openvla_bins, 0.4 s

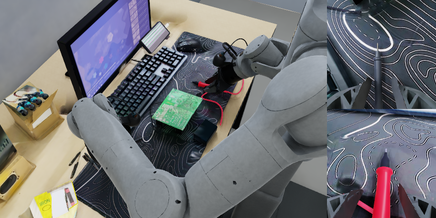R 152 -82 1127, -56 30 77, 41 -71 57, 46. L -99 101 985, 27 33 91, 46 78 -42, 28. Camera 852, 0 -62 -78

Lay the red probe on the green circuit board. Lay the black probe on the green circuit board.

128 128 128 127 128 128 0 128 128 128 129 129 128 0
